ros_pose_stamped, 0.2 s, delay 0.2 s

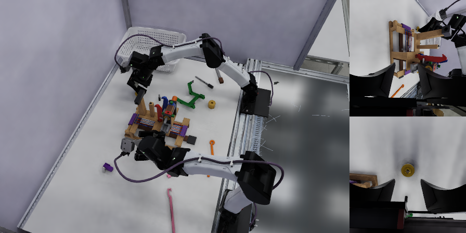R 542 -176 53, 48 4 -87, 5 -100 -1, 70. L 361 154 183, 65 -59 -48, -2 -65 76, 60. Camera 126 621 1074, 16 -55 -82, -96 -28 -1
right_pose: {position: {x: 0.5417, y: -0.1764, z: 0.0529}, orientation: {x: -0.968, y: -0.024, z: -0.250, w: 0.013}}
right_gripper: {position: 0.0701}
left_pose: {position: {x: 0.3612, y: 0.1537, z: 0.1832}, orientation: {x: 0.850, y: 0.136, z: 0.320, w: 0.396}}
left_gripper: {position: 0.0599}

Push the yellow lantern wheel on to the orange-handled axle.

right_pose: {position: {x: 0.5452, y: -0.1768, z: 0.0534}, orientation: {x: -0.966, y: -0.019, z: -0.259, w: 0.005}}
right_gripper: {position: 0.0704}
left_pose: {position: {x: 0.3610, y: 0.1537, z: 0.1830}, orientation: {x: 0.850, y: 0.136, z: 0.319, w: 0.396}}
left_gripper: {position: 0.0600}
